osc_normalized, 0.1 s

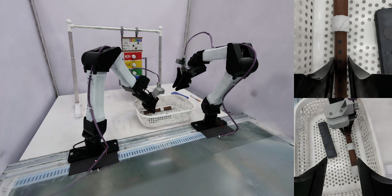R 185 -181 185, 16 90 -41, 98 -18 -1, 51. L 221 -54 28, 12 -74 -66, -99 -4 -14, 20. Camera -499 243 456, 86 -30 -40, -33 -94 0

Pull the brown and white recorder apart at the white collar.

[0.000, 0.000, 0.000, 0.000, 0.000, 0.000, -0.16, 0.000, 0.000, 0.068, -0.004, 0.001, -0.002, 1.00]
